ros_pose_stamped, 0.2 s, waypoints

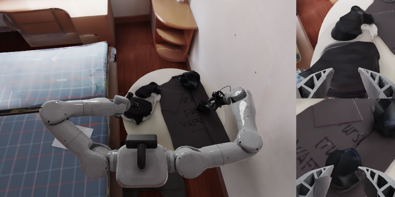R 423 -456 141, 25 44 -86, 87 -49 0, 43. L 405 89 171, 47 -19 -86, -37 -93 0, 43. Camera -84 -33 1200, 46 1 -89, 1 -100 -1
right_pose: {position: {x: 0.4229, y: -0.4564, z: 0.1406}, orientation: {x: -0.834, y: -0.487, z: -0.225, w: 0.130}}
right_gripper: {position: 0.0427}
left_pose: {position: {x: 0.4052, y: 0.0892, z: 0.1713}, orientation: {x: 0.948, y: -0.182, z: 0.255, w: 0.049}}
left_gripper: {position: 0.0426}

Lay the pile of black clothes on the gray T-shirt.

right_gripper: {position: 0.0437}
left_pose: {position: {x: 0.4111, y: 0.0870, z: 0.1563}, orientation: {x: 0.949, y: -0.183, z: 0.253, w: 0.049}}
left_gripper: {position: 0.0435}
